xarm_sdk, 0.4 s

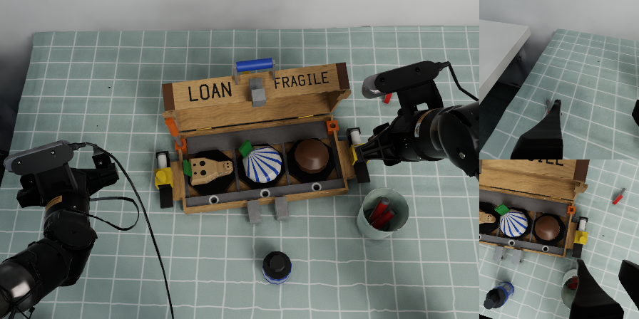R 298 -194 201, 40 13 -91, 33 -95 1, 36. L 301 290 127, 79 28 -55, 30 -95 -4, 80. Camera 3 0 849, 38 3 -93, 0 -100 -3
right.set_servo_cartesian([298.3, -194.4, 200.7, 179.4, -24.5, 19.2])
right.set_gripper_position(309)
left.set_servo_cartesian([300.7, 290.1, 126.6, -175.3, -56.6, 13.7])
left.set_gripper_position(691)

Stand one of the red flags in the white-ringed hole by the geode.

right.set_gripper_position(315)
left.set_servo_cartesian([286.1, 333.1, 56.3, -179.2, -54.8, 30.5])
left.set_gripper_position(554)
